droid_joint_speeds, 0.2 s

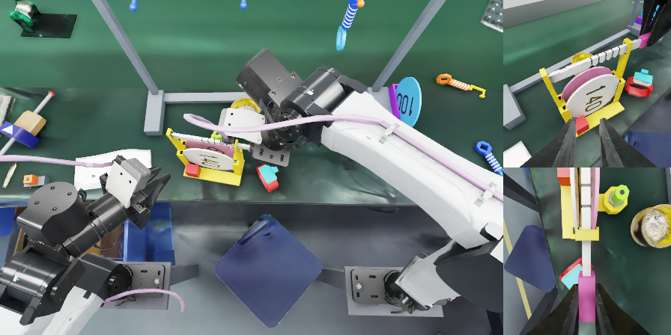R joints 46 105 94 -63 -8 -34, 266 -1 174, 9 30 -95, 98 -17 4, 12. L joints -18 22 21 -26 19 10, 202 191 188, 71 -56 -43, -62 -78 -1, 20. Camera 55 3 715, 30 2 -95, 2 -100 -2

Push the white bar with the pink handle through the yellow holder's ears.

[0.00, 0.00, 0.00, 0.00, 0.00, 0.00, 1.00, 0.00, 0.00, 0.00, 0.00, 0.00, 0.00, 0.78]
